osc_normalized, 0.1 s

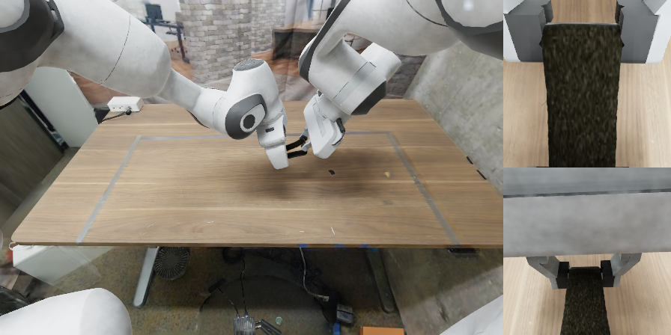R 521 -139 175, 0 51 -86, 100 0 0, 23. L 520 -79 136, 2 -32 -95, -100 -1 -1, 27. Camera 2 -8 621, 69 3 -73, 1 -100 -4

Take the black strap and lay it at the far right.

[0.000, 0.002, 0.000, 0.000, 0.000, 0.000, 0.45, 0.000, 0.000, 0.000, 0.000, 0.000, 0.000, 0.37]
